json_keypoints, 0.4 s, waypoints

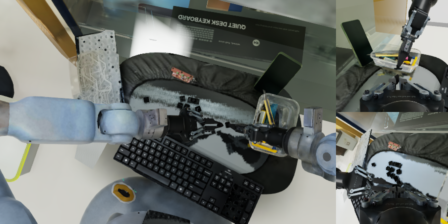R 362 -119 100, 14 72 -68, 37 -67 -64, 4. L 359 -85 78, 27 -84 -47, -95 -31 0, 9. Camera 179 16 1095, 18 4 -98, 24 -97 0
{"right": {"points": [345.7, -205.7, 181.4, 357.5, -110.7, 108.0, 366.6, -127.1, 92.3]}, "left": {"points": [326.3, 15.6, 134.6, 344.8, -89.9, 78.5, 372.4, -81.0, 78.4]}}

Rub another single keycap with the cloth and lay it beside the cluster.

{"right": {"points": [345.5, -205.8, 180.9, 358.2, -112.4, 106.0, 365.6, -125.9, 93.2]}, "left": {"points": [328.7, 6.4, 137.5, 351.5, -97.6, 81.3, 370.5, -91.4, 81.2]}}
